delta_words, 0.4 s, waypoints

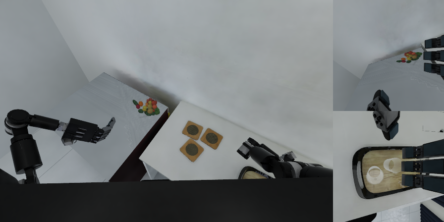R 680 911 203, -13 98 15, -22 -17 96, 36, tips -110 -65 131, -106 -108 131, -82 -128 132, -57 -143 123. L -440 706 424, -33 31 89, 94 9 32, 114, tips -112 41 144, -161 174 130, -136 197 129, -110 216 121. Base. Camera 1138, 0 81 59, 100 0 0

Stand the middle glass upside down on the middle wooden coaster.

R left 3 up 5 near 49 tipnear 1 cw 15 tipleft 2 close 1t500501501i500500500m499499500r500500500 L right 0 tipaway 0t500500500m501499500
